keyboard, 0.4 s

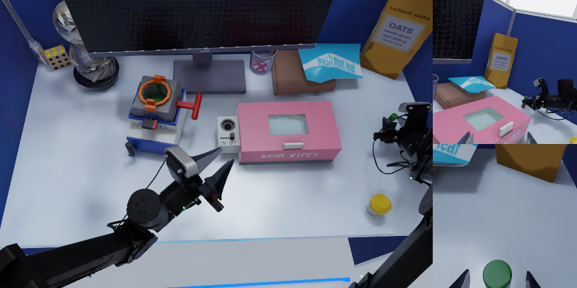R 529 807 508, -4 43 90, 100 1 4, 42. L 27 619 292, 74 -16 66, 61 -28 -75, 41. Camera 851, 2 89 46, 100 -2 0

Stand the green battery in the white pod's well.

R> d1 r1 w1 e1 l1 x38
